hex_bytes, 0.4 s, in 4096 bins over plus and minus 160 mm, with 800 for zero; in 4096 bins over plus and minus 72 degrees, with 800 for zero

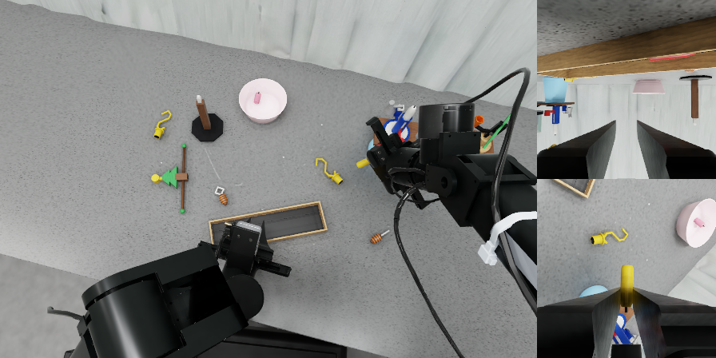R 195 557 251, -21 85 48, -56 -51 65, 11. L -14 655 157, 26 35 90, -96 1 28, 24. Camera 743, 2 93 36, 100 -2 0

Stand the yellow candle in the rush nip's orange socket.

2EB7607AE83552A5C2FFF800800800800800800B90
